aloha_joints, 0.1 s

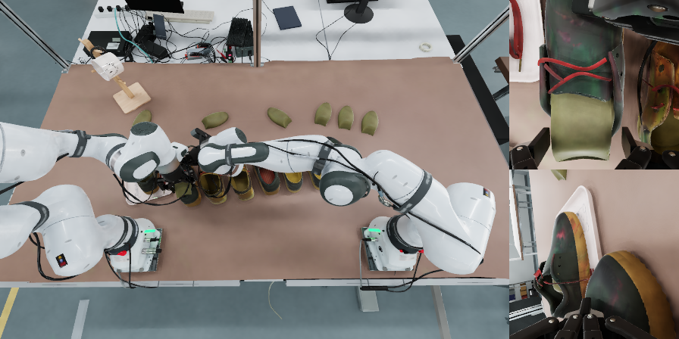R joints 55 76 30 -52 44 168 8, 302 365 87, -9 84 -54, 0 -54 -84, 0. L joints -60 -20 22 -171 -2 143 -56, 180 328 104, -23 -3 -97, 32 -95 -5, 80. Camera -48 16 931, 35 1 -94, 0 -100 -1
[-1.049, -0.355, 0.377, -2.993, -0.042, 2.495, -0.982, 0.90, 0.961, 1.320, 0.519, -0.900, 0.771, 2.933, 0.133, 0.00]

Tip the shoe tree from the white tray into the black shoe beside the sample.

[-1.033, -0.361, 0.372, -2.999, -0.033, 2.499, -0.963, 0.90, 0.955, 1.328, 0.528, -0.913, 0.775, 2.936, 0.115, 0.00]
